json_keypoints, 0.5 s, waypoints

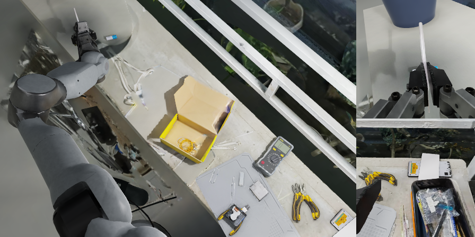R 426 -211 201, 82 12 -56, 14 -99 0, 100. L 241 979 77, 18 89 -42, 97 -24 -10, 4. Camera 100 84 1146, 21 30 -93, 82 -57 0
{"right": {"points": [327.8, -224.7, 268.0, 417.6, -151.1, 200.5, 434.9, -270.3, 201.0]}, "left": {"points": [220.0, 871.7, 127.8, 252.8, 975.7, 76.2, 229.7, 981.4, 78.6]}}

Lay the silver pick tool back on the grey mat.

{"left": {"points": [220.1, 871.9, 149.5, 248.5, 975.3, 94.7, 236.8, 983.9, 108.4]}}
